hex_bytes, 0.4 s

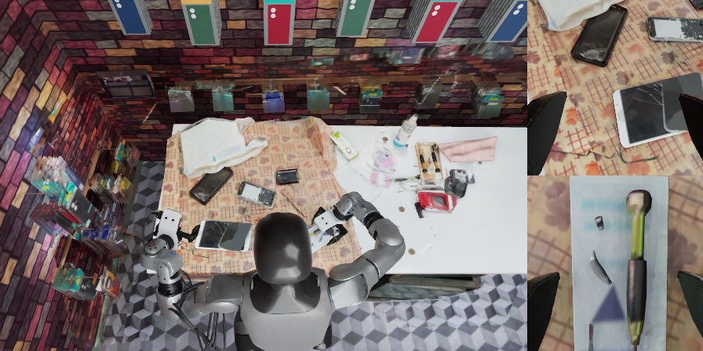R 181 1037 359, -45 85 -29, -51 2 86, 82. L -251 892 343, 27 60 76, 94 1 -34, 82. Camera 1065, -1 87 49, 100 2 0

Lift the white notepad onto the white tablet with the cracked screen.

7B38058698058027FA000800800800800800800000
